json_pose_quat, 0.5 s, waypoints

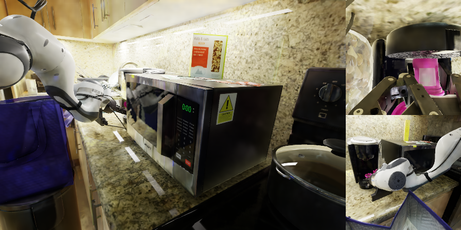R 839 349 57, 90 -9 -43, 11 99 1, 38. Camera 318 -450 328, 71 65 -28, 68 -73 5
{"arm": {"position": [0.839, 0.349, 0.057], "rotation": [0.534, 0.046, 0.844, -0.025], "gripper": 0.038}}

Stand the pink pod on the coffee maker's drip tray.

{"arm": {"position": [0.858, 0.352, 0.053], "rotation": [0.536, 0.039, 0.843, -0.024], "gripper": 0.000}}
